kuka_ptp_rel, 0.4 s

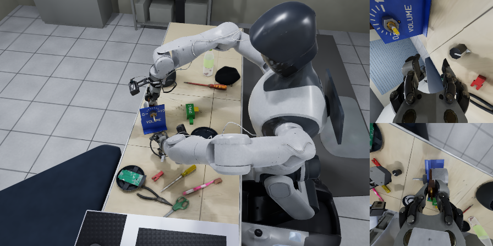R joints 34 -81 -32 -56 37 15 65, 587 -64 187, 28 14 -95, 41 -91 -1, 15. L joints -42 -58 62 -103 66 4 1, 522 107 98, 53 -54 -66, -44 48 -75, 51. Camera 291 835 1122, 9 -64 -76, -99 -15 1

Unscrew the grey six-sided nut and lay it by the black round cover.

R: GRIP(0.0)
L: PTP_REL {A1 6.87, A2 0.15, A3 -0.76, A4 4.36, A5 11.51, A6 16.10, A7 3.15}
L: GRIP(51.9)
